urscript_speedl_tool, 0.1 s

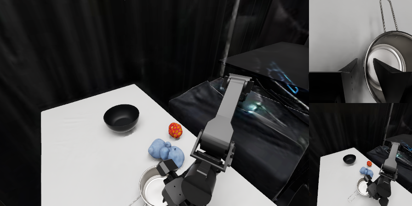R 31 489 184, -52 84 -16, -53 -16 83, 30. Camera 523, -1 57 82, 100 2 0

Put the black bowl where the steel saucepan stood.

speedl(in_tool([0.008, 0.018, -0.112, 0.00, 0.00, 0.00]), a=5)
rq_move(165)
